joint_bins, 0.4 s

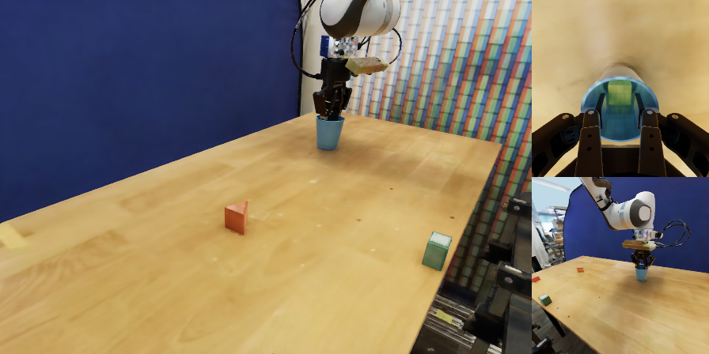R joints -22 42 4 -93 -3 136 -10, 654 -218 67, 0 0 -100, -13 -99 0, 35. Camera 243 590 323, 55 -72 -43, -78 -62 3

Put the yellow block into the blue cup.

127 109 129 127 129 110 127 113
